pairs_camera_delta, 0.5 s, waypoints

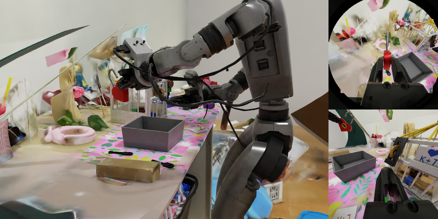R 18 -22 1286, -90 16 -41, -44 -22 87, 0. L -97 -58 987, -61 25 75, 74 -16 65, 16. Camera 368, 0 -97 -24

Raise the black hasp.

R: position x=-17 y=+8 z=+10 rotation rx=+0.1 ry=+0.0 rz=-0.2 | L: position x=+0 y=+0 z=+0 grip=-16
